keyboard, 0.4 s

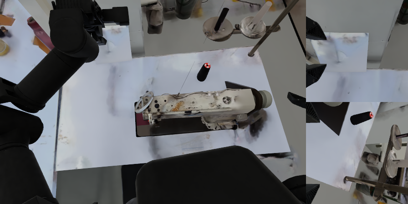R 571 629 279, -46 59 67, 82 -1 57, 108. L -202 557 467, -4 90 44, 10 45 -89, 50. Camera 814, 0 95 31, 100 0 0

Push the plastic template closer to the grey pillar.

L> d4 r17 s31 i4 z43
